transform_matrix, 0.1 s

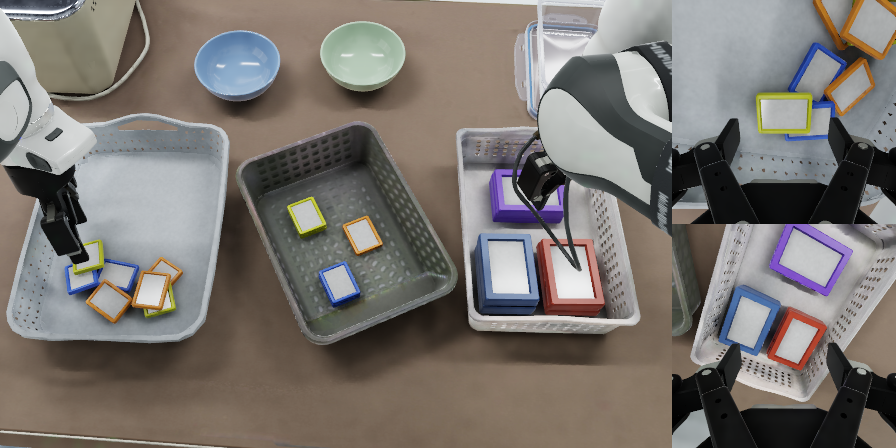R 453 -237 170, 0 0 -100, 47 -88 0, 77. L 405 387 48, -26 -10 -96, -89 -36 28, 75. Camera 11 -2 858, 48 4 -88, 8 -100 -1
right matrix: 0.881 0.474 -0.001 0.453 0.474 -0.881 -0.005 -0.237 -0.003 0.004 -1.000 0.170; gripper: 0.077
left matrix: 0.373 -0.892 -0.258 0.405 -0.928 -0.359 -0.100 0.387 -0.004 0.276 -0.961 0.048; gripper: 0.075

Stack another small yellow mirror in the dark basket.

right matrix: 0.881 0.474 -0.001 0.453 0.474 -0.881 -0.007 -0.238 -0.004 0.006 -1.000 0.170
left matrix: 0.375 -0.890 -0.262 0.401 -0.927 -0.361 -0.100 0.387 -0.005 0.280 -0.960 0.039; gripper: 0.076
